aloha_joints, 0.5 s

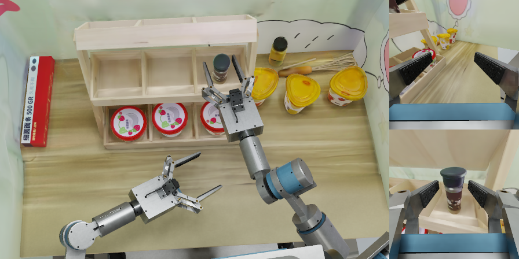R joints 105 -92 -121 -102 -30 46 33, 568 -94 263, 97 12 -21, 12 -99 0, 67. L joints 96 86 101 100 -66 -59 -108, 326 -39 162, 38 -86 -35, -92 -40 -1, 92. Camera 59 40 1277, 32 -5 -95, -14 -99 0
[1.671, 1.505, 1.762, 1.744, -1.147, -1.026, -1.876, 0.98, 1.837, -1.612, -2.109, -1.789, -0.524, 0.811, 0.582, 0.72]

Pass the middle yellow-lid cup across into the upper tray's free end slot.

[1.671, 1.505, 1.762, 1.744, -1.147, -1.026, -1.877, 1.00, 1.580, -1.677, -1.983, -1.823, -0.674, 0.487, 0.670, 0.73]
